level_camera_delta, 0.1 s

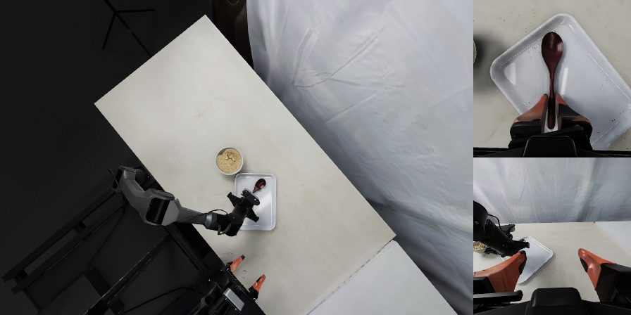R 53 768 -379, 72 24 66, 67 2 -74, 100. L 44 921 -147, 27 93 24, 75 -5 -66, 11. Camera 942, 0 100 5, 100 0 0

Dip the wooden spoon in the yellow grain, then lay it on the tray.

R500500500 L510495491502503495489
